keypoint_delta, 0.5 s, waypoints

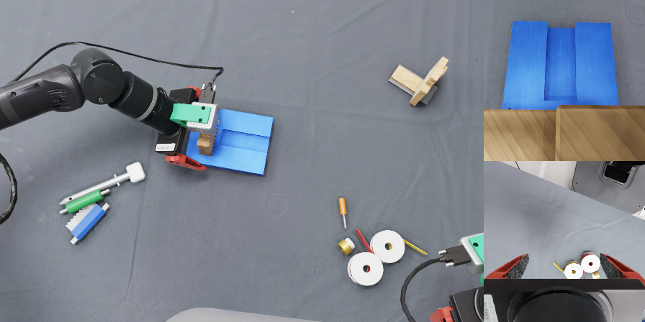R 305 727 -40, -2 99 -10, -97 -4 -23, 98. L -63 876 242, 60 78 -16, -21 -4 -98, 98. Camera 921, 0 97 22, 100 0 0

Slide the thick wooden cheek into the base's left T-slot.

R500500500 L482474512501503507497501499
